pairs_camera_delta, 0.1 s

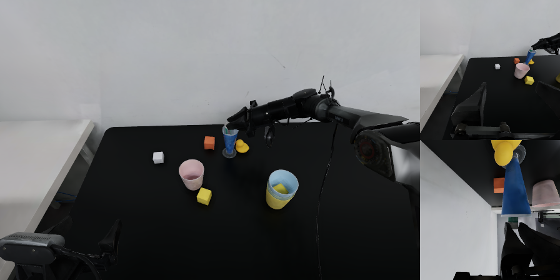R 68 -51 681, -86 20 48, -19 74 -64, 18. L -233 169 427, 11 -47 87, 99 3 -10, 100. Camera 629, -4 -66 -75

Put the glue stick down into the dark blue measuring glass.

R: position x=+0 y=+10 z=+8 rotation rx=-0.6 ry=-0.3 rz=-0.8 grip=-7 | L: position x=+0 y=+0 z=+0 rotation rx=+0.0 ry=+0.1 rz=+0.0
